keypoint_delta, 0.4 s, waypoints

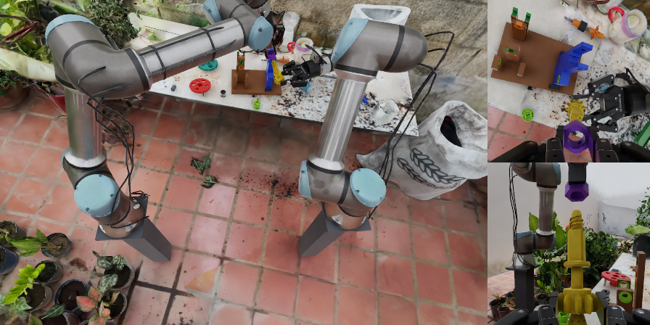R 170 821 872, -93 8 -35, -35 0 94, 45. L 111 675 852, 30 95 10, 92 -32 23, 30. Camera 944, 2 87 50, 100 -2 0

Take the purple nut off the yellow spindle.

R500500500486500537514500463 L456503503432524469486497506
